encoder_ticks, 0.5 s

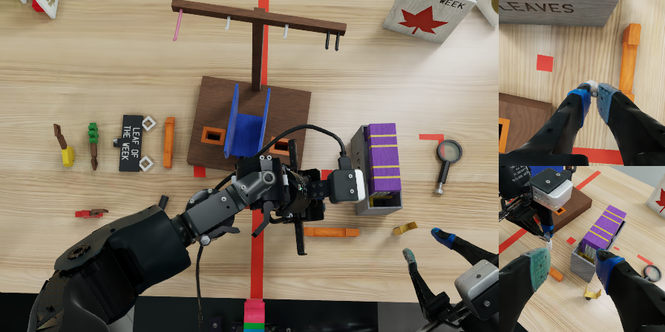R joints -62 31 29 113 13 37 17, 173 -209 202, 77 49 -40, 57 -82 10, 36. L joints -35 -5 68 65 -28 -29 47, 243 -100 60, 2 -49 -87, -100 -8 2, 6. Camera 132 7 822, 22 0 -98, 1 -100 0
1342,2398,2378,3335,2200,2472,2246,36,1654,1995,2826,2786,1730,1717,2580,6

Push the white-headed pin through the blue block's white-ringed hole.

1400,2556,2215,3174,2010,2386,2592,36,1662,1908,2744,2984,1538,1738,2666,0
